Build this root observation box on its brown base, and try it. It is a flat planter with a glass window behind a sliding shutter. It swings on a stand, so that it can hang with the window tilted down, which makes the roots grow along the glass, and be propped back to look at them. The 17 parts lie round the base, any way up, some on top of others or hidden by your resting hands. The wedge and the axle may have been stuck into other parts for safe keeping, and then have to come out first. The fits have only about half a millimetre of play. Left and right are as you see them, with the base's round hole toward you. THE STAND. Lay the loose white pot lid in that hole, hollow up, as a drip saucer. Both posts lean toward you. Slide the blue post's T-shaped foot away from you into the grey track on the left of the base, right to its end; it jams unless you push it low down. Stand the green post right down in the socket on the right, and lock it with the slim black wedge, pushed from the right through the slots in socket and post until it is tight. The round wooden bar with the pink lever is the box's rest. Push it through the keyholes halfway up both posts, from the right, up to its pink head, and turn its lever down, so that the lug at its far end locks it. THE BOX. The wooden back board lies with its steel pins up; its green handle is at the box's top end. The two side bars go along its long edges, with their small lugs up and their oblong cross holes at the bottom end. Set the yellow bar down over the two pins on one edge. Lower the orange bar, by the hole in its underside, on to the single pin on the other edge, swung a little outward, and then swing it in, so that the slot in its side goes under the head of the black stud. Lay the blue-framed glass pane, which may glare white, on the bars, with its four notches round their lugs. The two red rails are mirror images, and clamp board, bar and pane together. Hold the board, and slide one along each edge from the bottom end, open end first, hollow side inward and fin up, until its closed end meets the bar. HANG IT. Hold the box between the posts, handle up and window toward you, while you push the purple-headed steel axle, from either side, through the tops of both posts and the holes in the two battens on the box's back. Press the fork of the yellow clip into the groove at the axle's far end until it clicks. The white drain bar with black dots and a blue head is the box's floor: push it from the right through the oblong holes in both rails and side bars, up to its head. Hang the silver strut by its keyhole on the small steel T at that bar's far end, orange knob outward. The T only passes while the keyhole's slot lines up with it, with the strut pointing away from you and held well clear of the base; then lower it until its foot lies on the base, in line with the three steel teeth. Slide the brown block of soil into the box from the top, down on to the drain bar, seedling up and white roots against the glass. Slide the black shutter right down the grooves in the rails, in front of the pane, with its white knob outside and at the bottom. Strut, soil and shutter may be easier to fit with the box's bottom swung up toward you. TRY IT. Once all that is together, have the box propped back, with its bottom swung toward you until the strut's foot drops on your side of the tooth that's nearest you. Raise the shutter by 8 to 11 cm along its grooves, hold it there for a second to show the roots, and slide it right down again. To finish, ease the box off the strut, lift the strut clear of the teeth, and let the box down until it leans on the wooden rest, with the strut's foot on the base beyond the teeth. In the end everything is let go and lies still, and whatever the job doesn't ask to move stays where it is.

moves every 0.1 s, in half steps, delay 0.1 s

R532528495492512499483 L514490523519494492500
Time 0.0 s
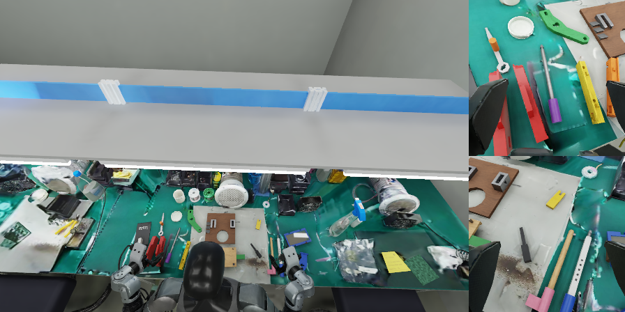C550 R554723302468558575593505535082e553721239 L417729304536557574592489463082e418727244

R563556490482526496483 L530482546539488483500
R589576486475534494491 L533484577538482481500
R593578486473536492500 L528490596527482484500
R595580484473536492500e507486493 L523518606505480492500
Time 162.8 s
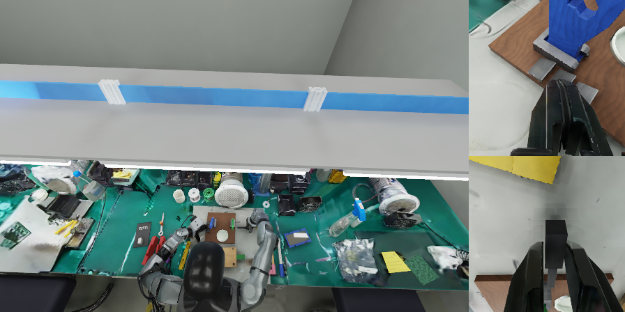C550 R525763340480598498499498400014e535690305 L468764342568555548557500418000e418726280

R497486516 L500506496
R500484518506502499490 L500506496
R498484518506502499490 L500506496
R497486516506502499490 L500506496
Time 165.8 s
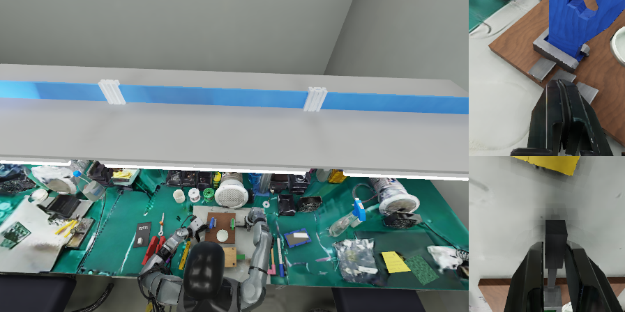C550 R523766343483598498499498400014e532694305 L468764342568555548557500418000e418726280

R498484518506502501490 L500506496
R497486516506502501490 L500506496
R497486516506502501490 L500506496
R497484516506502501490 L500506496
R497484516506502501490 L500506496
R497484516506502501490 L500506496
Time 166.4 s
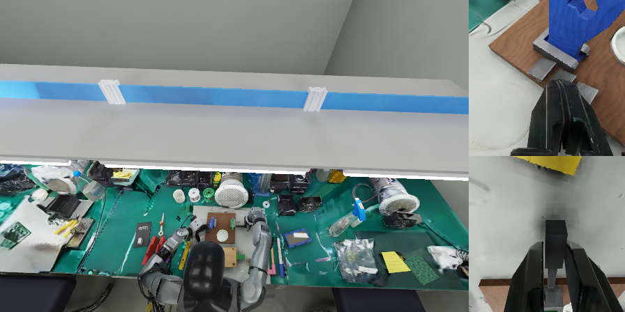C550 R523766343483598498499498400014e532695306 L468764342568555548557500418000e418726280

R500484518506502501490 L500506496
R500484518506502501490 L500506496
R500482520508502501490 L500506496
R498482518506502501490 L500506496
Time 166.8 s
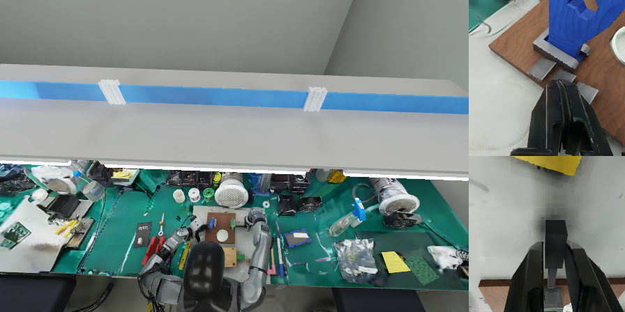C550 R523766343482598498499498400014e532695305 L468764342568555548557500418000e418726280

R497484516506502499490 L500506496
R498482518508502499490 L500506496
R498484518506502499490 L500506496
R500482518506502499490 L500506496
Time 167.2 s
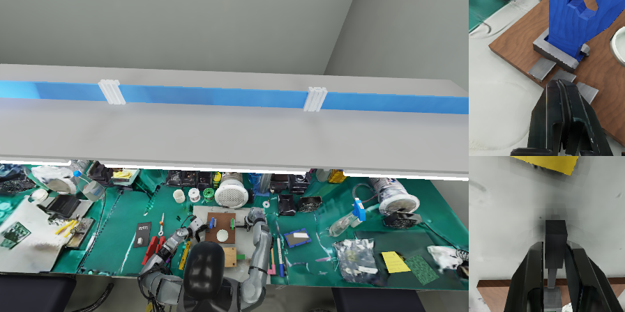C550 R523766343482598497499497400014e532695305 L468764342568555548557500418000e418726280

R502482522508502499490 L500506496
R500484518506502501490 L500506496
R500482520506502501490 L500506496
R500482520508502501490 L500506496
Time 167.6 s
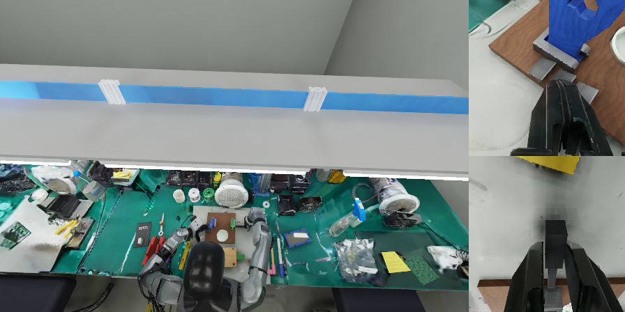C550 R523766343483598498499498400014e532695306 L468764342568555548557500418000e418726280

R498482518508502501490 L500506496
R497484516506502499490 L500506496
R500482520506502499490 L500506496
R500480520508502499490 L500506496
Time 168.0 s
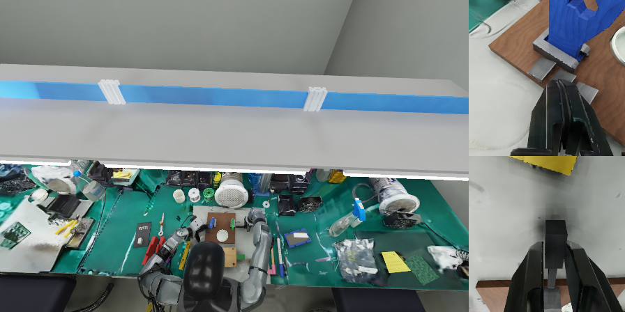C550 R523766343482598498498497400014e532695305 L468764342568555548557500418000e418726280

R498482520508500499490 L500506496
R497484516 L500506496
R500482520506502499490 L500506496
R502482518506502499490 L500506496
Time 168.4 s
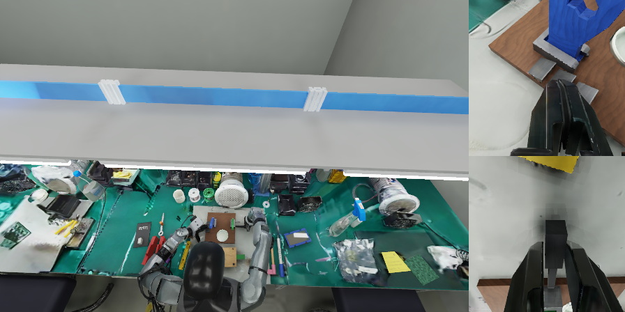C550 R523766343482598498499498400014e532695306 L468764342568555548557500418000e418726280

R502484520506502499490 L500506496
R500484518506502499490 L500506496
R500484518508502499490 L500506496
R497484516506500501490 L500506496
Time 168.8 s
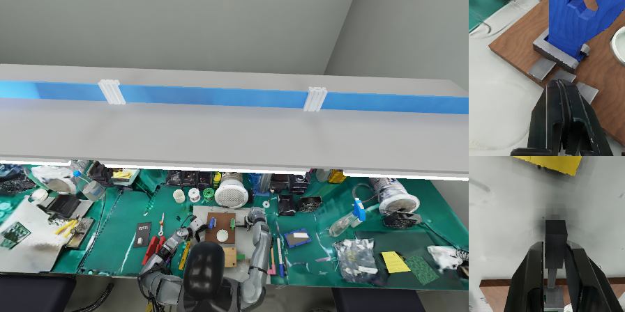C550 R523766343483598498498498400014e532695306 L468764342568555548557500418000e418726280

R500482518506502501490 L500506496
R502480522508502499490 L500506496
R498484518506502499490 L500506496
R500484518506502499490 L500506496
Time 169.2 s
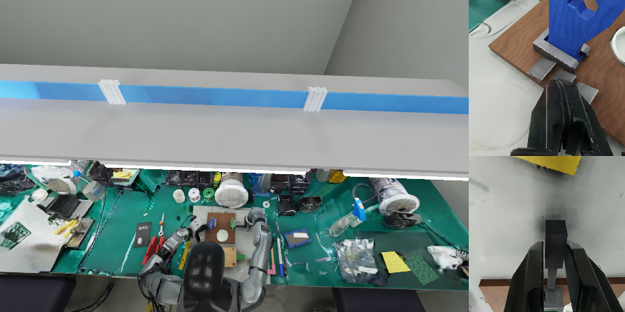C550 R523766343482598498499498400014e532695305 L468764342568555548557500418000e418726280

R500482520508502499490 L500506496
R500482518506502501490 L500506496
R498474524510502501490 L500506496
R499464536514502501490 L500506496
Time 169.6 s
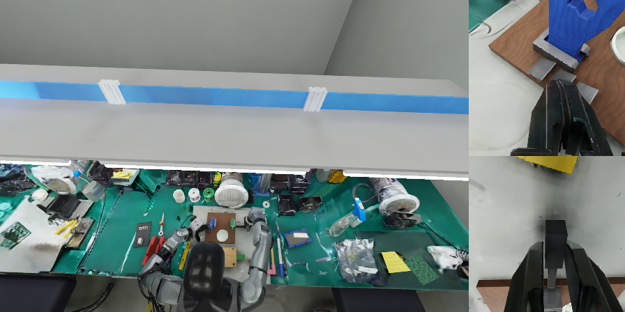C550 R523766343482598498499497400014e532695306 L468764342568555548557500418000e418726280

R497466532512500501490 L500506496
R498474526510502499490 L500506496
R498476524510502501490 L500506496
R498482518508502499490 L500506496
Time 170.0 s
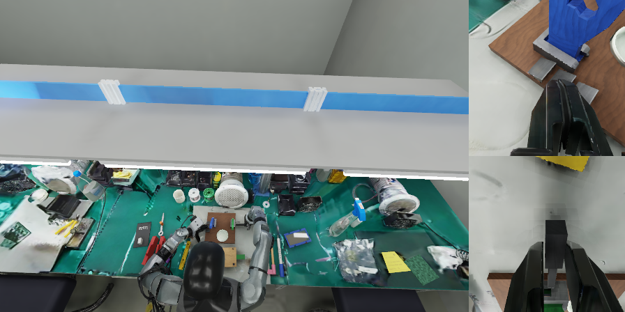C550 R523764345482598500499500400014e532694306 L468764342568555548557500418000e418726280

R499484516506502499490 L500506496
R499484516 L500506496
R499486516 L500506496
R499488514504500500490 L500506496
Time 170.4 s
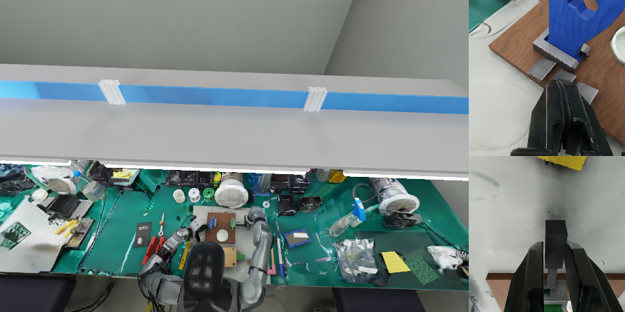C550 R523764344482598500498500400014e532694306 L468764342568555548557500418000e418726280

R499488514 L500506496
R501488514 L500506496
R499488512 L500506496
R499490510504500500490 L500506496
R501490512 L500506496
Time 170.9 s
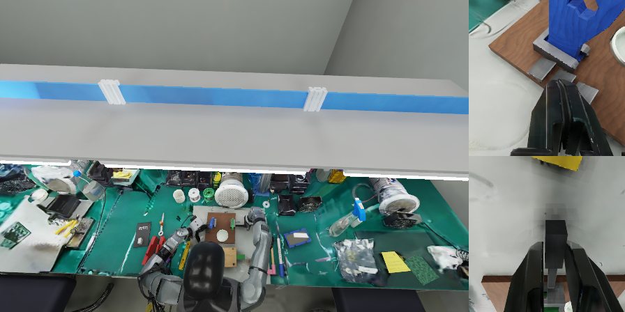C550 R523765343482598499499498400014e532694306 L468764342568556548557500418000e418726280

R503486516 L500506496
R501486516 L500506496
R501486516 L500506496
R501486516 L500506496
R501486516 L500506496
R501486516 L500506496
R501486516 L500506496
R501486516 L500506496
R501486516 L500506496
R501486516 L500506496
R501486516 L500506496
R501486516 L500506496
R501486514 L500506496
R501486516 L500506496
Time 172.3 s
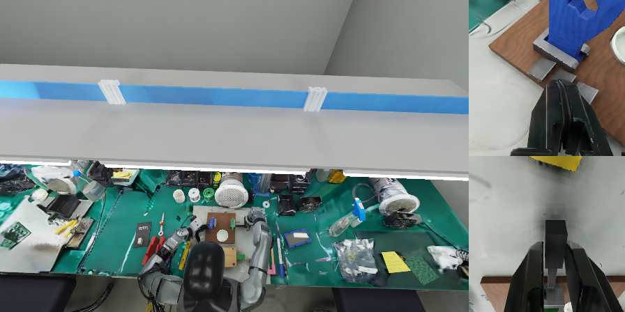C550 R523765343482598499499499400014e532694306 L468764342568556547557500418000e418726280

R501486514 L500506496
R504486518 L500506496
R501486516 L500506496
R502484518 L500506496
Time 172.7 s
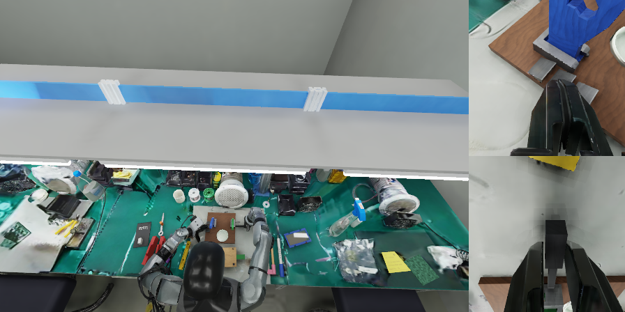C550 R523766343482598499499498400014e532694306 L468764342568556547557500418000e418726280

R501484516 L500506496
R501484516 L500506496
R501484516 L500506496
R502484518 L500506496
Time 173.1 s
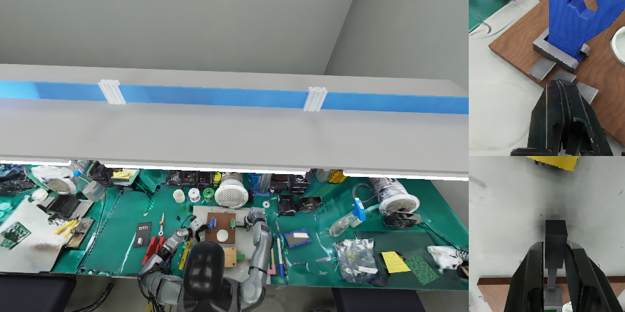C550 R522766343482598498499498400014e532694306 L468764342568556547557500418000e418726280

R502484518 L500506496
R502482520506502499490 L500506496
R504482520506502499490 L500506496
R504484520506502499490 L500506496
R499486516 L500506496
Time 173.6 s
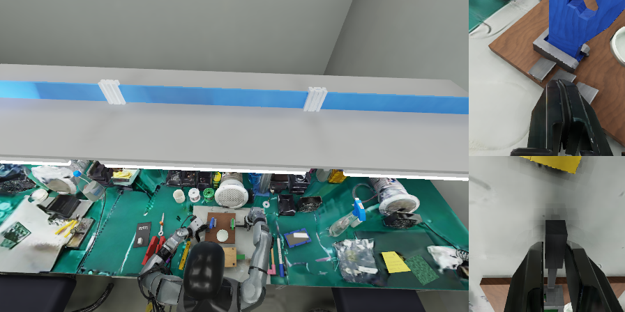C550 R523765343482598498499498400014e532695305 L468764342568556547557500418000e418726280

R499484516506502499490 L500506496
R497484516506500499490 L500506496
R497484516506500499490 L500506496
R500482520508502499490 L500506496
